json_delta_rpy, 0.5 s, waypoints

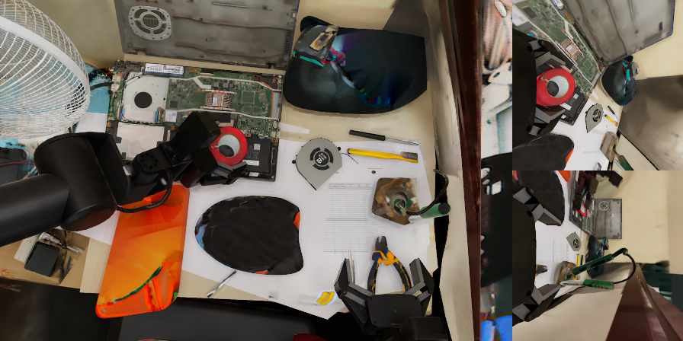R 250 -226 110, 95 15 -27, 16 -99 0, 107. L 413 40 31, 54 -61 -58, -75 -66 0, 85. Camera 148 29 849, 27 -5 -96, 14 -99 9

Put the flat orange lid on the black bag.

{"left": {"position": {"x": -22.7, "y": 16.9, "z": 40.0}, "rotation": {"roll": 0.7, "pitch": 0.4, "yaw": 0.2}, "grip": 0.87}}
